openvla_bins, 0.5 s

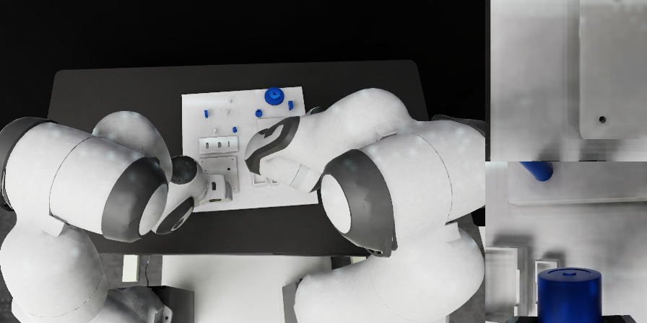R 120 18 1043, -19 38 91, 98 -1 21, 32. L -127 114 1070, 1 34 94, 100 -7 1, 10. Camera 1057, -1 -35 -94

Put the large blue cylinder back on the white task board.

129 128 129 128 128 128 0 128 128 128 128 128 128 41
